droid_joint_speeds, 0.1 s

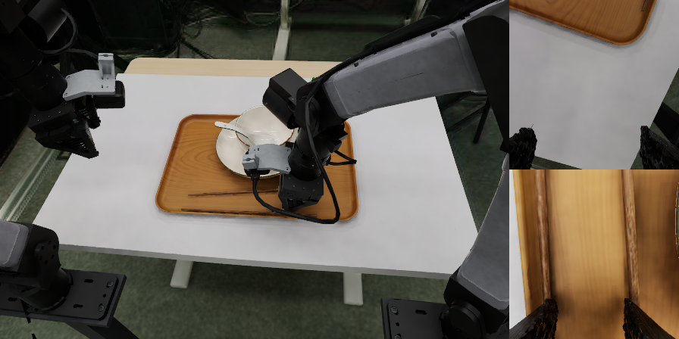R joints 46 100 57 -38 -11 -45, 204 -58 21, -2 23 -97, 100 2 -2, 44. L joints -3 72 64 -77 11 66, 205 267 158, 7 -19 -98, -94 -34 0, 70. Camera -167 -67 560, 62 12 -78, 11 -99 -6

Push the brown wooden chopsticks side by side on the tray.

[0.01, 0.01, 0.00, 0.01, 0.00, 0.01, 0.53, 0.00, 0.00, 0.00, 0.00, 0.00, 0.00, 0.26]
